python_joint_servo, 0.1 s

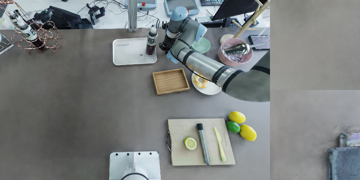R joints 53 -24 20 -55 123 47, 764 -242 17, 0 0 -100, 0 -100 0, 0. L joints -88 -86 -97 -89 -130 -2, 466 835 228, -1 11 -99, -1 -99 -11, 88. Camera 175 -4 810, 36 -1 -93, -2 -100 0
right.servo_j([0.921, -0.413, 0.341, -0.956, 2.155, 0.819])
right.gripper.move(0.000)
left.servo_j([-1.533, -1.508, -1.697, -1.550, -2.263, -0.039])
left.gripper.move(0.088)

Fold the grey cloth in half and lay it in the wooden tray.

right.servo_j([0.927, -0.436, 0.405, -1.000, 2.158, 0.813])
right.gripper.move(0.040)
